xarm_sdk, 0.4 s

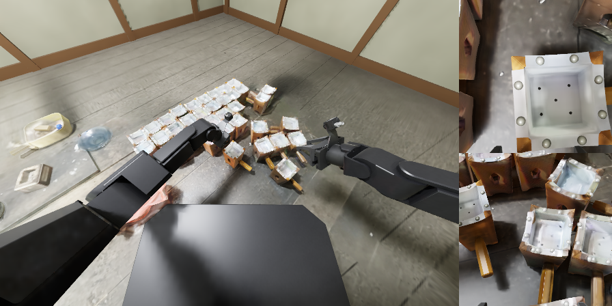R 472 -236 375, 68 40 -62, 51 -86 0, 44. L 594 41 240, 34 -41 -85, -70 -71 6, 35. Base. Camera 216 25 769, 50 -1 -87, 0 -100 1
right.set_servo_cartesian([472.3, -235.6, 375.3, -179.9, -51.7, 30.4])
right.set_gripper_position(378)
left.set_servo_cartesian([593.7, 41.4, 240.1, 175.8, -31.9, -42.1])
left.set_gripper_position(299)
base.move(0.0, 0.0, 0.0)

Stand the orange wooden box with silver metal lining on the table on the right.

right.set_servo_cartesian([472.3, -235.8, 375.1, -179.9, -51.7, 30.4])
right.set_gripper_position(393)
left.set_servo_cartesian([595.8, 41.7, 244.6, 175.6, -32.7, -42.0])
left.set_gripper_position(305)
